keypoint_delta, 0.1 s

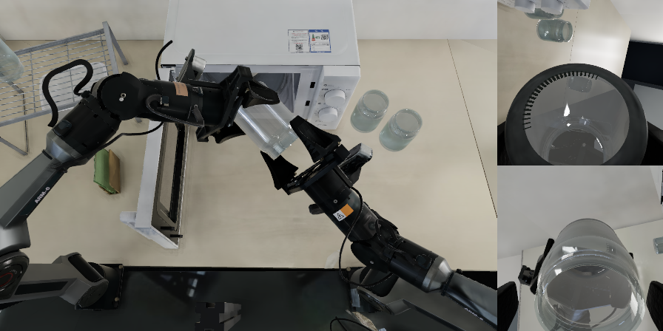R 47 502 248, -66 -27 70, -39 92 -2, 99. L 8 493 296, 84 51 18, 48 -86 16, 75. Camera 866, -2 93 38, 100 2 0

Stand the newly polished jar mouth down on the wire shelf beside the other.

R513500487495506506503519501 L473488520474544504509472520
